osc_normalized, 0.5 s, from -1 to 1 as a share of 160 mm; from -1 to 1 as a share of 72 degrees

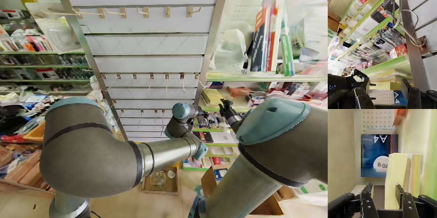R 715 -431 90, 100 7 0, 0 2 -100, 43. L 609 -263 97, 58 -60 -55, 72 70 0, 60. Camera 72 -15 594, 75 2 -67, 2 -100 -1

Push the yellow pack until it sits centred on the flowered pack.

[0.027, 0.005, 0.015, -0.007, 0.002, -0.010, 0.02, 0.000, 0.000, 0.000, 0.000, 0.000, 0.000, -0.36]
